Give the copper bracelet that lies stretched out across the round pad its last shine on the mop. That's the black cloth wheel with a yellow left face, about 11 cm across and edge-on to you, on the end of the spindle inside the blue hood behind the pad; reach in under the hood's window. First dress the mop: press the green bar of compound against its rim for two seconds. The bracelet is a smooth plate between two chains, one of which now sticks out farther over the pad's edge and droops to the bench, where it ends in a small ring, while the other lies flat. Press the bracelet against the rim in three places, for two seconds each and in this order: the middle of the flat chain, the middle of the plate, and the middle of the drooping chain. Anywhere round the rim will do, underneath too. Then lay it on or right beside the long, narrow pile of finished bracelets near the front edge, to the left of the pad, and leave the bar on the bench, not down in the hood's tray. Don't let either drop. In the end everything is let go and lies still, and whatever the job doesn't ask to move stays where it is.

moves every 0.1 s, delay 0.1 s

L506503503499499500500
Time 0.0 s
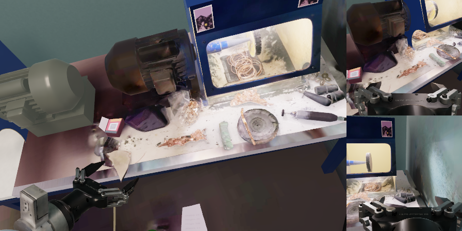C556 R574645308507526596600498494104e558623145 L435648307536560572589501454104e415610164

L512506507497498501500
L524509512495496500500e472499515
L531511516494495500500e424471528
L532514511494498501500
L532519508492498503500e417466560
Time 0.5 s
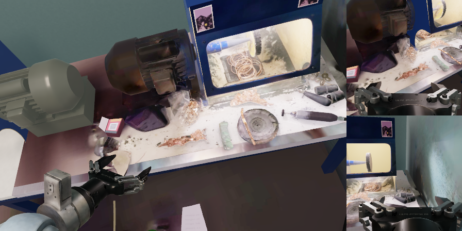C556 R574645308507526596600498494104e558623145 L443652314529565570593499462104e400607176

L534518509492497502500e434481573
L535516512492497502500
L535515514493496501500
L533513517494496501500e492521573
L533513517494496501500e501523571
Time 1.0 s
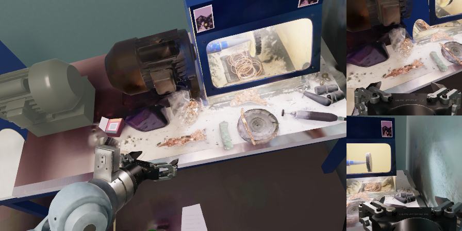C556 R574645308507526596600498494104e558623145 L459661320522575563596496472104e380606208

L532513519494495502485
L533513518493495501485
L533512518493495501489e528528556
L530512519492494502483e534527554
L532513518491493502485
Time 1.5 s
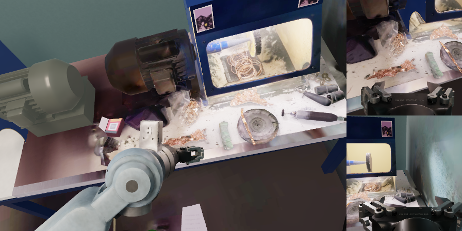C556 R574645308507526596600498494104e558623145 L473668327512584553599496483086e390619237

L529511518493493501489
L529512517492493501482e538514543
L529514517490492502485e513476577
L526511518492493502489
L515508520495495504490
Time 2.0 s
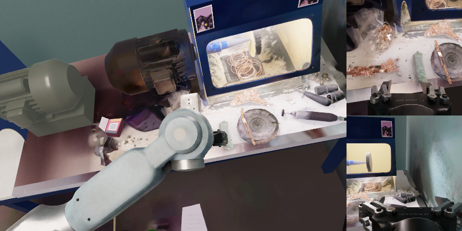C556 R574645308507526596600498494104e558623145 L488674335505592540600496498061e406622263

L516509513494495503492e512469551
L513507512495496503494e514474541
L511505512497497502500
L510505508497497501500
L507505504497498501500e508487517
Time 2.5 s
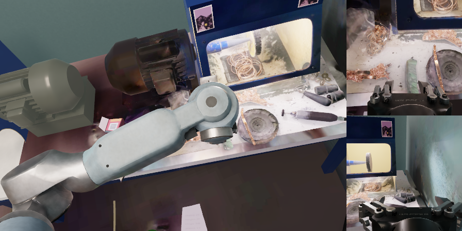C556 R574645308507526596600498494104e558623145 L495678339500595532600498505054e411611282

L504503505498498501500e505485516
L504502504
L504502504499499501500
L506503502e505486513
L505503502498499500500e503481516
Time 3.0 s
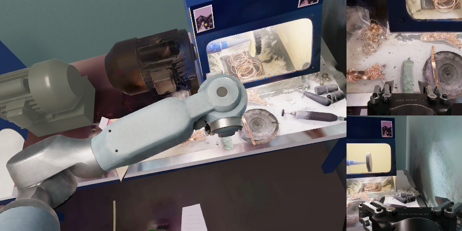C556 R574645308507526596600498494104e558623145 L498679340498596529600499508054e414607288

L502502504
L500501504
Le502495504
Le502495504
hold
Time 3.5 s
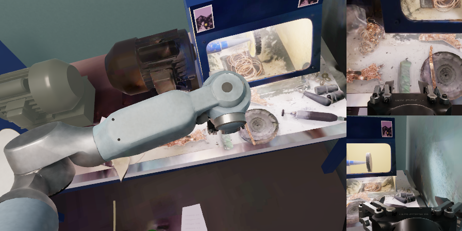C556 R574645308507526596600498494104e558623145 L498680341498596528600500508054e415602292

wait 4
L500502500
L500505500
L500510499e501490507
L500514498e501488508
L497513501
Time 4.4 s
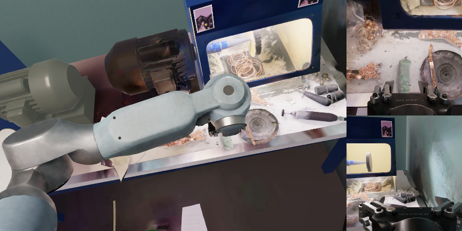C556 R574645308507526596600498494104e558623145 L499683341498596528600499508054e415600293

L498514501500501501500
L499511500
L500509498e502492506
L501504498500501500460e501490506
L499500501500501501460
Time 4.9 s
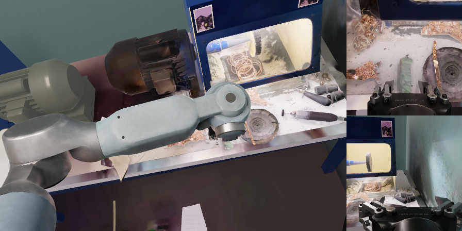C556 R574645308507526596600498494104e558623145 L498688341498596528600500507044e415598294

L500499501500501500460
L501500500500500500473
L501500500500500500473
L500500499500500500473
L500496499
L501493499
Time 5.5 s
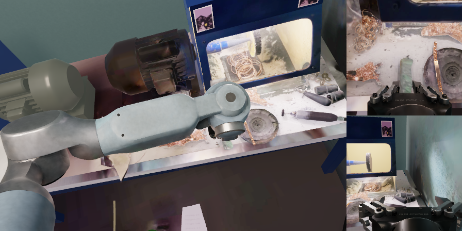C556 R574645308507526596600498494104e558623145 L498688341498596528600500507028e415596296

L501485499
L502479499e498483508
L502481500e498480509
L501486501
L501494500
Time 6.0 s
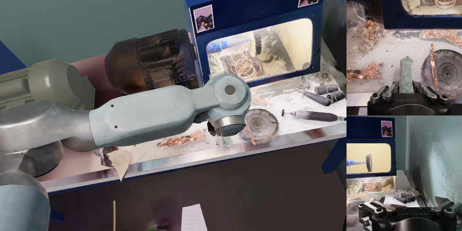C556 R574645308507526596600498494104e558623145 L498681340498596528600500507028e414592298

L501497500
hold
hold
L501498500502503501490
L501497501504505501490
L503496502507509502490
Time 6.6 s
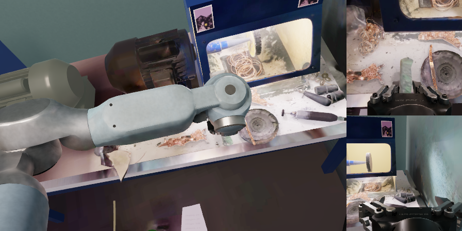C556 R574645308507526596600498494104e558623145 L498680341498595530600501504028e414590298

L504494505510512503490e500486506
L506494504512514504490e500484507
L504492505513515504490
L505494503512515504490
L504494503512515504490
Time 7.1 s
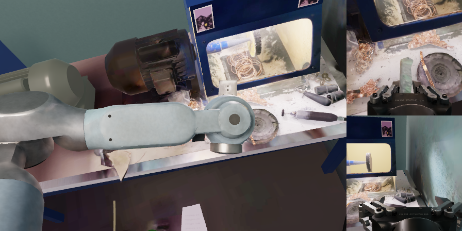C556 R574645308507526596600498494104e558623145 L500676345502586550598509482028e413586299

L505494503512515504490
L504494503511515504490
L505494503511515504490
L504493504512515504490
L504494503512515504490
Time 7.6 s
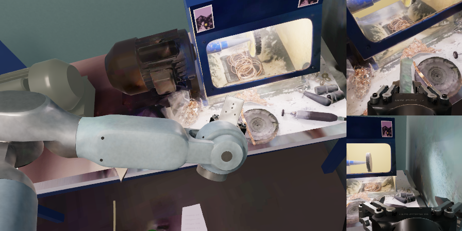C556 R574645308507526596600498494104e558623145 L503672348512573567589522460028e410583299

L504495503512515505490
L504496503512514505490
L504496504512513505490
L504498507513512507490
L505500509513510508490
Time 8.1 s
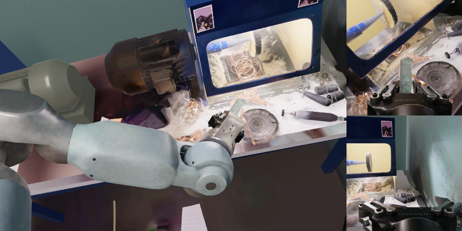C556 R574645308507526596600498494104e558623145 L505669352524558578575540447028e409582299

L506502511514509510490
L505502512515508511490e512512502
L505503512515508511490e512514501
L505504511514507510490
L506503512514507510490
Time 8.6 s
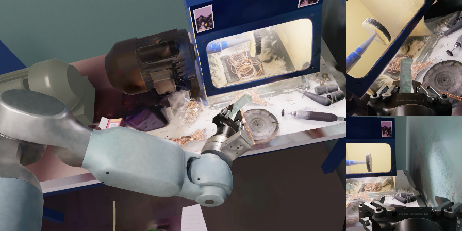C556 R574645308507526596600498494104e558623145 L509669358528540587557566451028e415586300

L506503512515507510490
L505503513515508511490
L505504513515508511490e508513498
L504502514515507511490e506515496
L504505513514506510490
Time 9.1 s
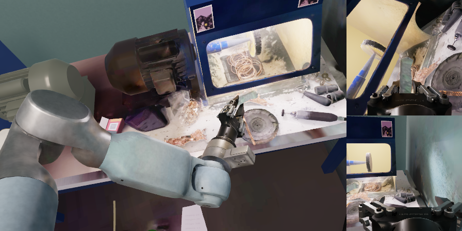C556 R574645308507526596600498494104e558623145 L512670364535522591537586465028e422590302

L507502513515507510490
L505503513515508511490
L506502517515506512490e512511498
L507501522515503512490e514514497
L509500530513499511490
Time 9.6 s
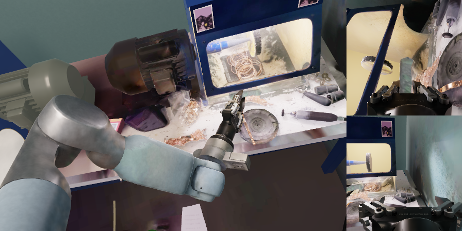C556 R574645308507526596600498494104e558623145 L516670372543506590516598486028e428594302

L511498535511497511490
L508497525507498507490
L506498525504498503490
L507499531503498503490
L508497526503499502490
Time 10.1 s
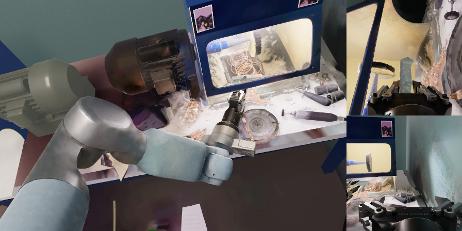C556 R574645308507526596600498494104e558623145 L520671386539501592505600497028e437598302

L505495524e508504499
L504497524501501500490e506505498
L503496523
L502497518502501499490
L503497514
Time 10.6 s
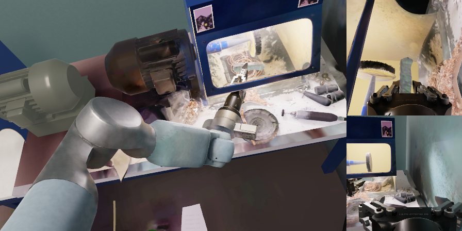C556 R574645308507526596600498494104e558623145 L522669396540499591505600499028e442599302

L501499512
L501498509500501499490
L502498507
L501498506
L502498505501501500490e499505497
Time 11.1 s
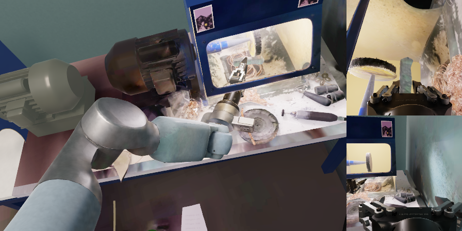C556 R574645308507526596600498494104e558623145 L522669401541498591506600499028e443600302

L503498505e499506497
L499500507
L499499506501500499490
L501499503
hold
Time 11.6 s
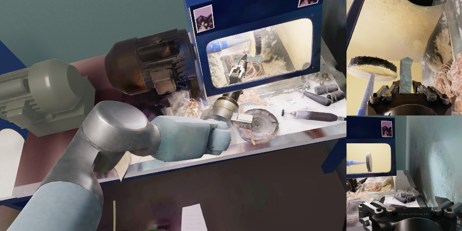C556 R574645308507526596600498494104e558623145 L522669403542497591506600501028e444601301

L501499499
L502498499
L502498499
L502498500
L501498500
hold
L501498500
L501498500
L501498500
hold
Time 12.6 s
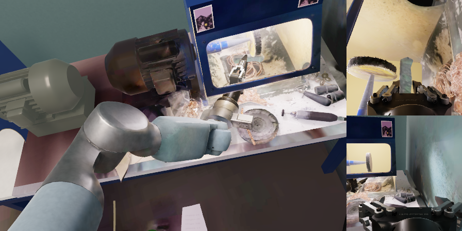C556 R574645308507526596600498494104e558623145 L522668403542497591506600501028e444601301

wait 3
L500496500
L499492501502500499490
L498488502503500499490
L498489503503500499490
L499490503
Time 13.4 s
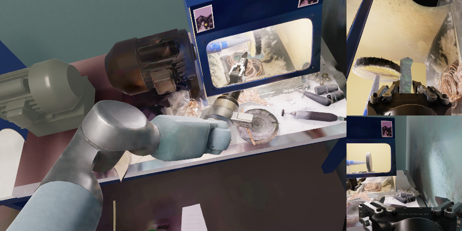C556 R574645308507526596600498494104e558623145 L522665403542494590507600503028e443601301

L499488503502500499490
L499489503502499499490
L499489504503498499490e498503498
L499489504503498499490e498504497
L499489505502498498490
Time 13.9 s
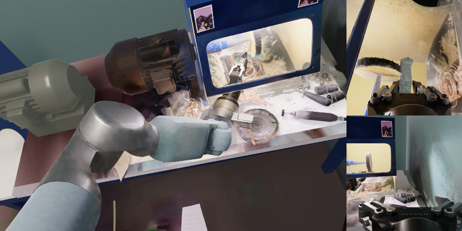C556 R574645308507526596600498494104e558623145 L522665402541494591507600504028e443601301

L499489505502498499490
L499489505502497499490
L499489505502497499490
L500489504502497499490
L500489504503498499490
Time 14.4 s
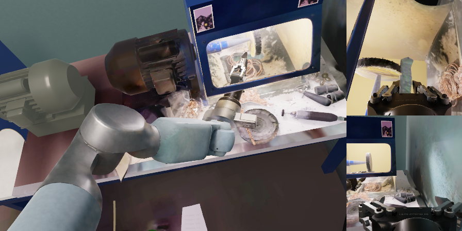C556 R574645308507526596600498494104e558623145 L522665402538494592507600503028e443602300

L500489504503498498490
L499489504503498498490
L499488504502497499490
L500488504502497499490
L500488504502498499490
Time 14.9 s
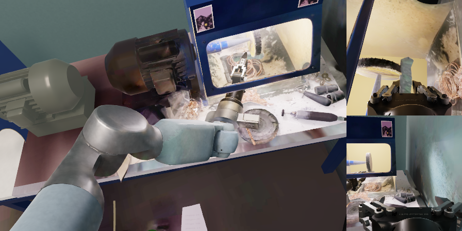C556 R574645308507526596600498494104e558623145 L522665402535494594507600504028e444603299

L500488505503498499490
L500488504503498499490e500504498
L500488504503498498490
L500488505502498498490
L500488505503498499490
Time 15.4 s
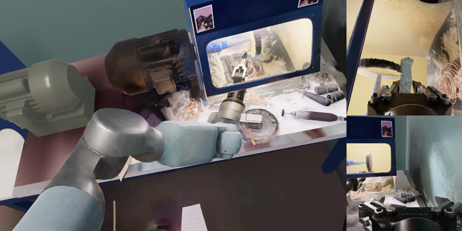C556 R574645308507526596600498494104e558623145 L522665402532494594507600504028e444604299

L500488504503497499490
L500492504502498499490
L500496503
L500498502501499500490
L500498502
